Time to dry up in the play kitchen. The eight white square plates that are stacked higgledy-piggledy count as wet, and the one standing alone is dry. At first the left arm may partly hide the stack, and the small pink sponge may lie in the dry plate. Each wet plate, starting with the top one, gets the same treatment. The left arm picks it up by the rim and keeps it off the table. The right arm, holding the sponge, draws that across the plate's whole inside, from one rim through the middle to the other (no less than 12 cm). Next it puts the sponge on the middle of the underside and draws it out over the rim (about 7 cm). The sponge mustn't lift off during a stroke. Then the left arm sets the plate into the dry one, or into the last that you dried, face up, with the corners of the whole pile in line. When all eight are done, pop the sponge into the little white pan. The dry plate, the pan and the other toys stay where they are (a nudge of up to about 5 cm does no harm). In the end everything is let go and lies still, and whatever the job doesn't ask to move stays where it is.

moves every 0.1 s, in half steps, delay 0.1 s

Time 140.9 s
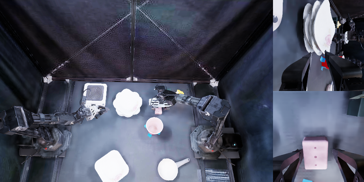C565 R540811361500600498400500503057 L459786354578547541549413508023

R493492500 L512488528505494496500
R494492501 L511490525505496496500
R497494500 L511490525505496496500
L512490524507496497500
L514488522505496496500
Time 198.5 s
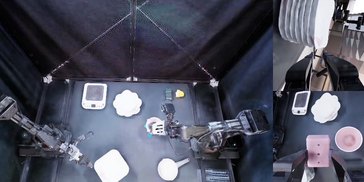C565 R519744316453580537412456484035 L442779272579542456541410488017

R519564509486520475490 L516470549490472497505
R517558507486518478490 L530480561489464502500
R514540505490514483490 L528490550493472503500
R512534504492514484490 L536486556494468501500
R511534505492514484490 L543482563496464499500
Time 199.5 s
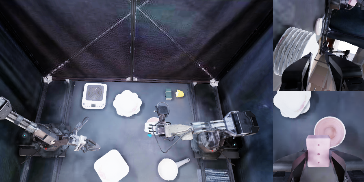C565 R523764317485594531402482507035 L452773296591541491541410512022

R508518503494510491490 L545484565498466503500
R508514503496508492490 L541486559498468503500
R506506502496506495490 L540486561500468503500
R504500501 L545482565502466504500
R502496501 L538484560502470504500
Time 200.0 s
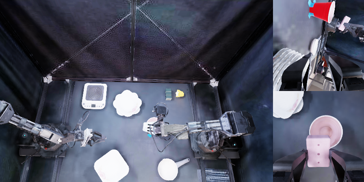C565 R524768318492595530401488512035 L460771308589544512541411521022

R503496502 L540484561502468504500
R503498502 L543484566503464502500
R503498502 L539484558503468502500
L540486561503466502500
L545488567502462504500
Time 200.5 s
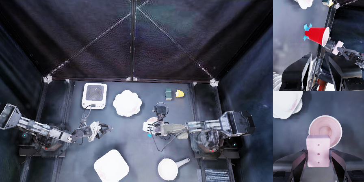C565 R524768318493595529401488513035 L467770321582546534538412528022

L545500560498458506500
L542510548491456506500
L538522533489456505500
L536526526489454505500
L535528520490454503500
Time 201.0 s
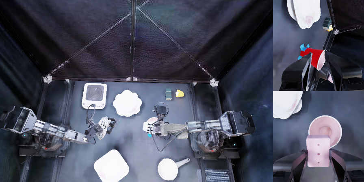C565 R524767318493595529402488513035 L475774332564552557532415542022

L535528516493454503500
L536528511498454503500
L535526510501454506500
L535524510504454505500
L535524510506456505500
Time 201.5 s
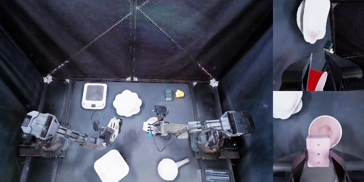C565 R524767318492595529402488513035 L481782337537555575520417552022

L533522509510456503500
L529518508510460503500
L521508505507470500500
L519504504506476499500
L518502506505478496500
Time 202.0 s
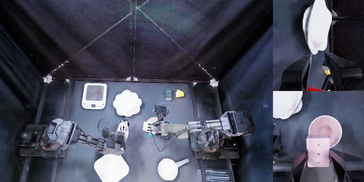C565 R524767318492595529402488513035 L486789339511550586511413549022

L518500506505478496500
L516498509504480495500
L512494511502484494500
L510492510502486494500
L511496508502484497500
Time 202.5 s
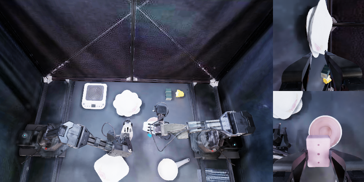C565 R524767318492595529402488513035 L489792339500546589505411546022

L514494508504482495500
L511490505501488496500
L507486507499494494500
L506484505499498494500
L505482504499498494500
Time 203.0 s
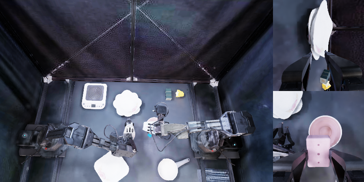C565 R524767318492595529402488513035 L490794340493544589503410544022

L505482504499498494500
L505482504499498494500
L505484504
L503486502
L502486501
L503488500
L502492501
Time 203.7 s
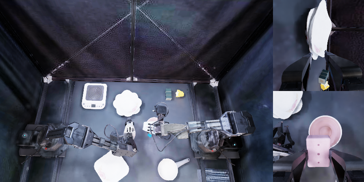C565 R524767318492595529402488513035 L490792341493544589501410545022

L500496500
hold
hold
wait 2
L499512504
L497524510500498497500
